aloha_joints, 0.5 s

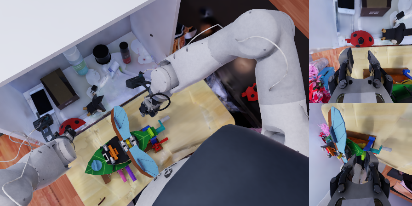R joints 24 -70 -66 -103 83 7 19, 364 -78 188, 0 42 -91, -1 -91 -42, 23. L joints -2 -73 69 -83 -69 9 15, 501 232 106, 53 -9 -84, -1 -99 10, 43. Camera 131 39 1150, 25 -17 -95, -57 -82 0
[-0.028, -1.266, 1.209, -1.452, -1.199, 0.152, 0.270, 0.34, 0.417, -1.216, -1.146, -1.797, 1.444, 0.122, 0.332, 0.18]

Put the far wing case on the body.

[0.027, -1.291, 1.200, -1.365, -1.199, 0.133, 0.246, 0.35, 0.417, -1.216, -1.146, -1.797, 1.444, 0.122, 0.332, 0.19]
